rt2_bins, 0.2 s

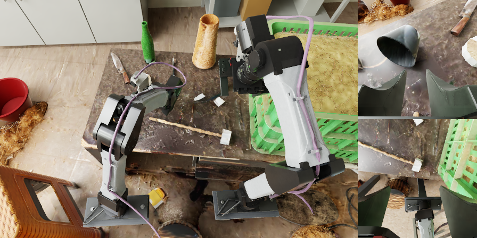R 271 -181 303, 45 -1 -89, 0 -100 1, 87. L 404 175 80, 49 80 -34, 84 -54 -8, 35. Camera -106 19 850, 48 -2 -88, -5 -100 0

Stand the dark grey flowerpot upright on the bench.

0 128 128 128 128 128 128 0 125 130 128 132 136 125 156
